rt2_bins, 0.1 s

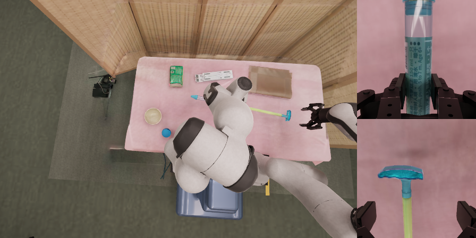R 311 -402 191, 3 21 -98, -100 8 -1, 85. L 367 52 102, 0 0 -100, -100 8 0, 25. Camera 89 305 1023, 14 2 -99, 13 -99 0

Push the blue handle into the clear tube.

0 128 125 126 130 128 127 0 128 128 128 128 128 128 255
